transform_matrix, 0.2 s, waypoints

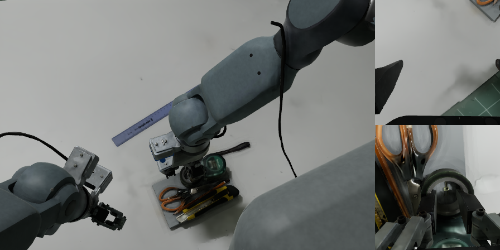R 397 9 28, 1 0 -100, 99 -10 1, 25. L 357 240 174, 15 -21 -97, -80 -60 0, 101. Camera 2 215 1124, 42 -21 -88, -44 -90 0
right matrix: 0.100 0.995 0.006 0.397 0.995 -0.100 -0.001 0.009 -0.001 0.006 -1.000 0.028; gripper: 0.025
left matrix: 0.582 -0.799 0.153 0.357 -0.771 -0.602 -0.207 0.240 0.258 0.002 -0.966 0.174; gripper: 0.101

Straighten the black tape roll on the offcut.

right matrix: 0.100 0.995 -0.002 0.397 0.995 -0.100 -0.001 0.009 -0.001 -0.002 -1.000 0.028; gripper: 0.016
left matrix: 0.581 -0.799 0.153 0.357 -0.772 -0.601 -0.208 0.240 0.258 0.002 -0.966 0.174
